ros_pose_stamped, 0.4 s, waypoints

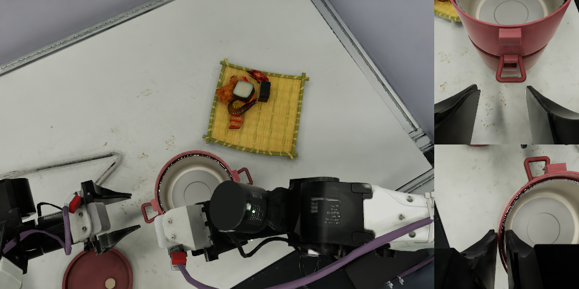R 180 10 180, 22 68 -70, 96 -27 4, 8. L 272 114 144, -13 -92 -36, -99 15 -1, 53. Camera 158 2 775, 23 -14 -96, -48 -88 1
right_pose: {position: {x: 0.1797, y: 0.0097, z: 0.1804}, orientation: {x: -0.730, y: -0.564, z: -0.317, w: 0.219}}
right_gripper: {position: 0.0081}
left_pose: {position: {x: 0.2724, y: 0.1142, z: 0.1445}, orientation: {x: 0.537, y: -0.626, z: 0.372, w: 0.426}}
left_gripper: {position: 0.0528}

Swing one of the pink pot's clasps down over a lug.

right_pose: {position: {x: 0.1796, y: 0.0076, z: 0.1771}, orientation: {x: -0.735, y: -0.561, z: -0.314, w: 0.215}}
right_gripper: {position: 0.0000}
left_pose: {position: {x: 0.2665, y: 0.1136, z: 0.1449}, orientation: {x: 0.535, y: -0.621, z: 0.366, w: 0.440}}
left_gripper: {position: 0.0414}
